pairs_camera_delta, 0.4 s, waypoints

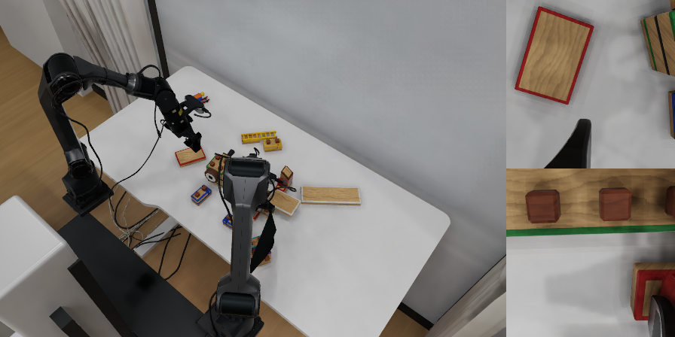R -1 134 1349, 0 62 79, 84 43 -34, 5. L -201 -87 1347, 22 55 81, 67 52 -53, 85. Camera 1182, 0 -61 -79

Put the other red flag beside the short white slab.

R: position x=+8 y=-41 z=-29 rotation rx=+0.3 ry=-11.1 rz=-14.5 grip=-5 | L: position x=+0 y=+0 z=+0 grip=+1
